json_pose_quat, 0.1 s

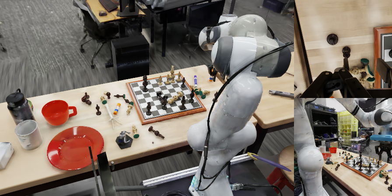R 405 -241 184, -5 -3 -100, 10 99 -3, 50. Camera -514 458 965, 73 -24 -64, -31 -95 0
{"arm": {"position": [0.405, -0.241, 0.184], "rotation": [0.026, -0.051, -0.998, 0.015], "gripper": 0.050}}

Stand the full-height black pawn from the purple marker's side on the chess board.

{"arm": {"position": [0.427, -0.262, 0.155], "rotation": [0.009, -0.050, -0.999, 0.005]}}
